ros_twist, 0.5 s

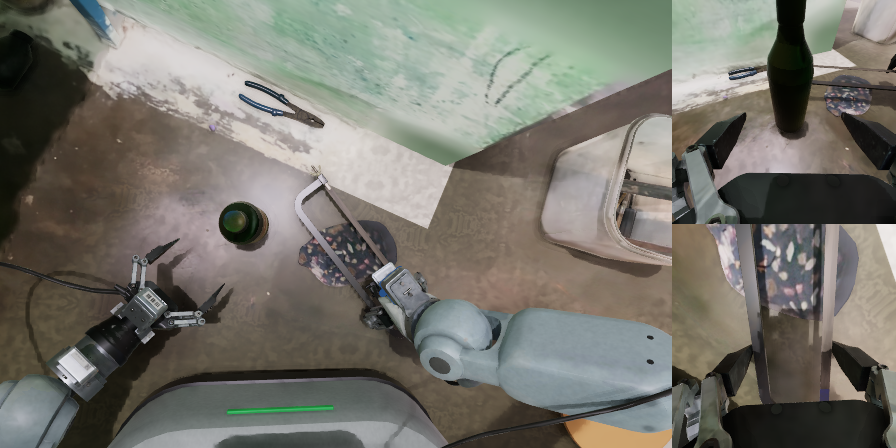R 190 -199 53, 6 6 -100, 61 -79 0, 86. L 261 130 151, 63 -63 -45, -71 -71 -1, 101. Camera 302 -2 880, 3 -12 -99, 0 -99 12

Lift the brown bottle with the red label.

right_twist: {linear: {x: -0.084, y: -0.178, z: 0.002}, angular: {x: -0.01, y: 0.00, z: -0.37}}
right_gripper: {position: 0.046}
left_twist: {linear: {x: 0.036, y: -0.037, z: -0.012}, angular: {x: 0.00, y: 0.00, z: 0.00}}
left_gripper: {position: 0.101}
